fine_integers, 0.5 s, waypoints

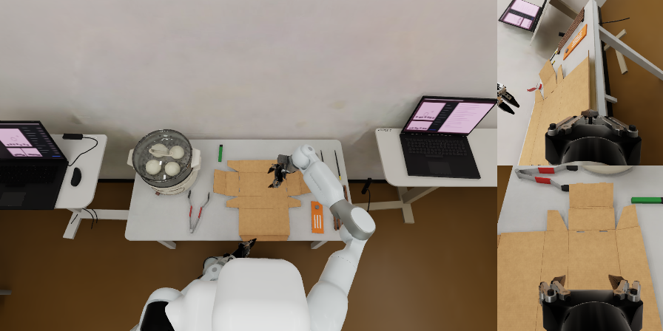R 597 -104 118, -1 43 -90, 100 4 0, 80. L 310 -43 21, 64 -61 -46, -59 -2 -81, 3. Camera 58 -16 1413, 43 1 -90, 3 -100 0
59691,-10410,11848,-19382,-20100,-4350,8049,30989,-4336,2082,-14797,20502,-15209,252

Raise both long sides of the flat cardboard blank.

59519,-10362,8555,-19382,-20073,-4285,7991,23736,-2710,2585,-16881,21566,-14461,0
